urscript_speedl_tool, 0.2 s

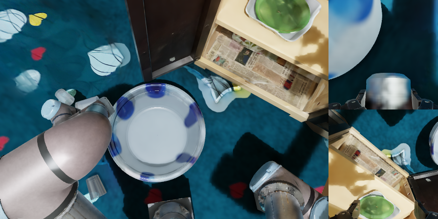R 463 479 237, -10 88 46, -99 -3 -17, 87. L -283 1067 182, 45 89 -7, -73 32 -60, 73. Camera 1101, 0 97 25, 100 0 0

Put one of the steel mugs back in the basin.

speedl(in_tool([0.000, 0.000, 0.000, 0.00, 0.00, 0.00]), a=5) # right
rq_move(0) # right
speedl(in_tool([-0.006, -0.005, -0.005, 0.00, -0.01, 0.01]), a=5) # left
rq_move(160) # left
